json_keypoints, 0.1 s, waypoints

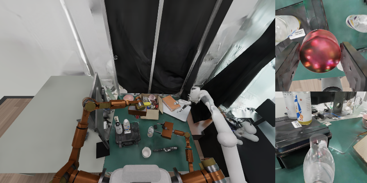R 435 -188 248, 35 91 -20, 93 -36 0, 84. L 471 13 402, 6 1 -100, -12 -99 -2, 31. Camera -59 18 1329, 68 -1 -74, 0 -100 0
{"right": {"points": [392.6, -298.1, 272.1, 386.5, -169.9, 247.9, 483.2, -207.1, 247.8]}, "left": {"points": [464.3, 12.4, 521.9, 468.3, -12.0, 401.7, 474.6, 38.8, 402.5]}}

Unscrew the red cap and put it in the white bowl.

{"right": {"points": [393.8, -298.6, 273.2, 387.3, -170.4, 248.7, 484.1, -207.4, 248.6]}, "left": {"points": [358.9, -53.0, 336.8, 356.6, -69.8, 216.4, 392.7, -54.1, 220.0]}}
